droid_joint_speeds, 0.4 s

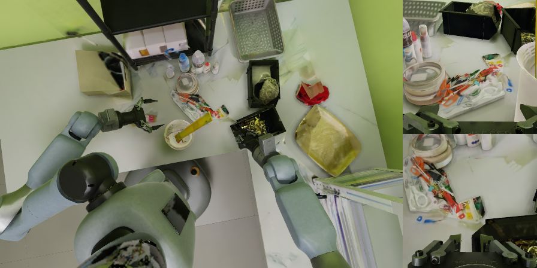R joints 47 61 -104 103 97 -17 -12, 427 53 116, 5 59 -80, 94 -29 -16, 25. L joints 129 -81 -73 -132 -23 9 44, 224 309 113, 78 -32 -54, -38 -93 1, 103. Camera 258 89 1052, 5 5 -100, 78 -62 1

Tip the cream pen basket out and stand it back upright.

[-0.13, -0.31, 0.20, 0.33, 0.06, 0.12, 0.09, 0.61, 0.30, 0.04, 0.17, 0.03, -0.03, -0.42, -0.09, 0.00]
